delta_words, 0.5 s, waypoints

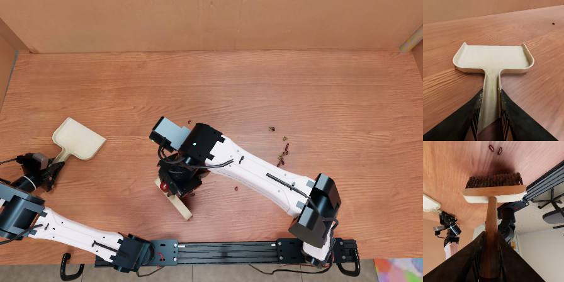R -109 697 133, -43 84 -33, 62 1 -79, 20. L -520 883 263, 44 48 76, 87 0 -50, 26. Camera 897, 0 93 36, 100 0 0

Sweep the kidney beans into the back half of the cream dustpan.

R right 35 down 18 away 13 cw 4 tipright 1 close 20 L right 0 tipaway 0 close 26
